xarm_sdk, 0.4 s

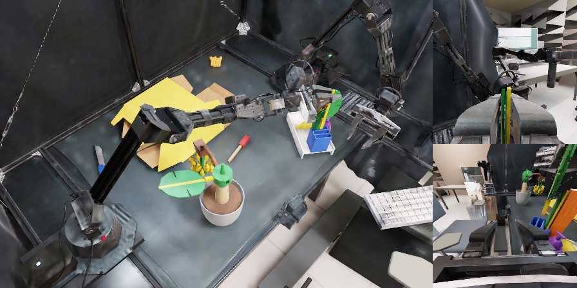R -343 -256 120, 0 100 -6, 100 0 0, 42. L -242 -227 262, -60 -79 12, -80 60 1, 8. Camera -510 512 918, 45 -44 -78, -71 -71 0
right.set_servo_cartesian([-343.2, -256.0, 119.7, 175.8, -86.7, 94.3])
right.set_gripper_position(566)
left.set_servo_cartesian([-242.3, -227.5, 262.3, 2.6, -83.3, 50.4])
left.set_gripper_position(108)

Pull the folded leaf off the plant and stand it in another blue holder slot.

right.set_servo_cartesian([-343.2, -256.0, 119.6, 175.8, -86.7, 94.3])
right.set_gripper_position(571)
left.set_servo_cartesian([-241.3, -229.4, 240.5, 8.8, -83.3, 43.8])
left.set_gripper_position(0)
